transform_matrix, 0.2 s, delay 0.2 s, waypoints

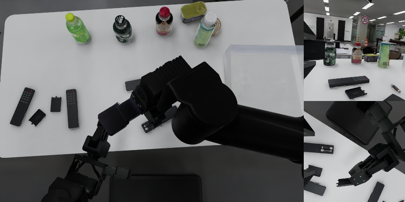R 392 30 254, -14 21 -97, 82 58 0, 56. L 392 150 146, 94 -30 -15, -18 -5 -98, 37. Camera 304 1 853, 20 2 -98, 1 -100 -2
right matrix: -0.560 0.816 -0.142 0.392 0.790 0.577 0.207 0.030 0.251 0.003 -0.968 0.254; gripper: 0.056
left matrix: -0.287 -0.177 0.941 0.392 -0.953 -0.052 -0.300 0.150 0.102 -0.983 -0.154 0.146; gripper: 0.037

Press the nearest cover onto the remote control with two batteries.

right matrix: -0.556 0.819 -0.142 0.391 0.793 0.574 0.204 0.032 0.248 0.001 -0.969 0.253
left matrix: -0.451 0.309 0.837 0.388 -0.718 0.433 -0.546 0.128 -0.531 -0.847 0.027 0.180; gripper: 0.022
